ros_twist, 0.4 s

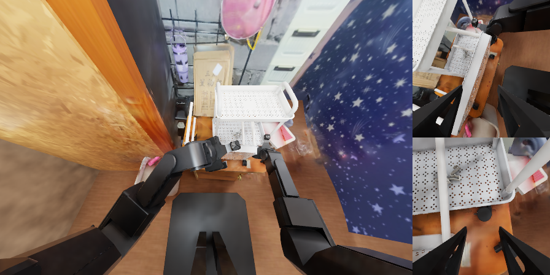R 502 -297 65, 55 -7 -83, -13 -99 0, 59. L 392 -35 296, 37 -53 -76, -93 -26 -26, 66. Base. Camera 217 24 721, 50 0 -87, 0 -100 0

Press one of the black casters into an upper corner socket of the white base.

right_twist: {linear: {x: 0.001, y: 0.002, z: -0.003}, angular: {x: 0.00, y: 0.00, z: 0.00}}
right_gripper: {position: 0.060}
left_twist: {linear: {x: 0.060, y: -0.089, z: -0.037}, angular: {x: 0.26, y: 0.11, z: -0.45}}
left_gripper: {position: 0.066}
cmd_vel: {linear: {x: 0.000, y: 0.000}, angular: {z: 0.000}}
